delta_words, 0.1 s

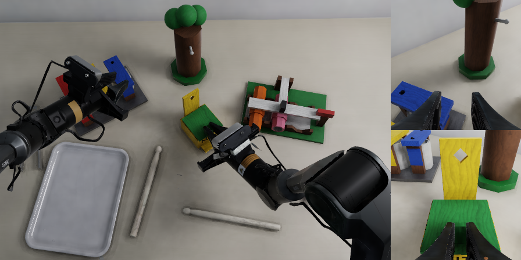R 37 782 356, -57 32 76, 80 1 60, 10. L -177 692 435, 51 44 74, 81 5 -59, 27. Camera 856, 0 91 41, 100 0 0

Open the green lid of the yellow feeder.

R left 2 up 10 away 5 tipnear 10 tipright 8 close 10 L open 1
